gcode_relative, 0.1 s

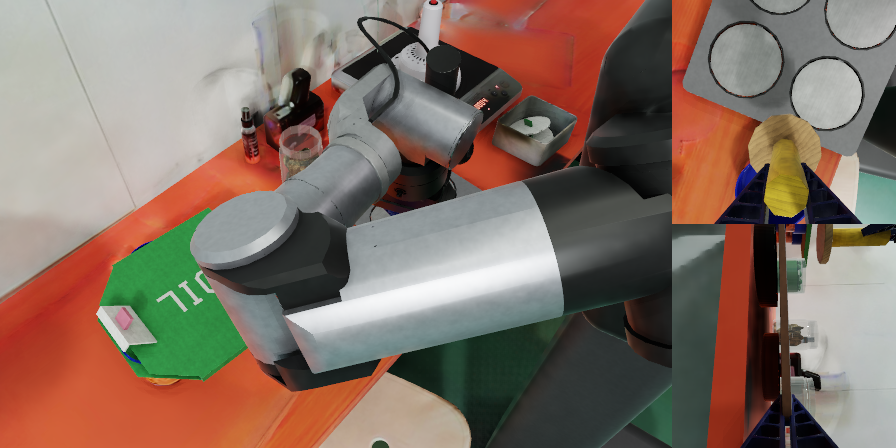R 159 -170 27, 81 58 0, 0 0 100, 6. L 267 39 143, 9 -33 -94, -97 -26 0, 23. Camera 42 528 772, 38 -51 -77, -80 -59 0

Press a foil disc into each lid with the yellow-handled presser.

T1 G91 G1 X0.3 Y-0.2 Z0.5 A0.0 B0.0 C0.0 S0.0
T2 G91 G1 X0.0 Y0.0 Z0.0 A0.0 B0.0 C0.0 S2.6
